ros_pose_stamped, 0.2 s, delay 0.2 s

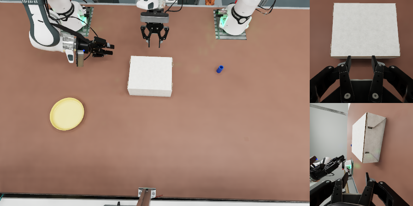R 286 -211 150, -11 92 -38, 5 -37 -93, 51. L 269 15 172, 53 -3 -85, -3 -100 1, 50. Camera 838 29 927, -32 -1 -95, -2 100 0
right_pose: {position: {x: 0.2855, y: -0.2115, z: 0.1503}, orientation: {x: -0.828, y: -0.050, z: 0.032, w: 0.557}}
right_gripper: {position: 0.0509}
left_pose: {position: {x: 0.2688, y: 0.0147, z: 0.1722}, orientation: {x: 0.961, y: -0.013, z: 0.275, w: 0.009}}
left_gripper: {position: 0.0497}

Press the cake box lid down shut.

right_pose: {position: {x: 0.2861, y: -0.2113, z: 0.1516}, orientation: {x: -0.828, y: -0.050, z: 0.031, w: 0.558}}
right_gripper: {position: 0.0504}
left_pose: {position: {x: 0.2561, y: 0.0366, z: 0.1919}, orientation: {x: 0.962, y: -0.011, z: 0.272, w: 0.005}}
left_gripper: {position: 0.0502}
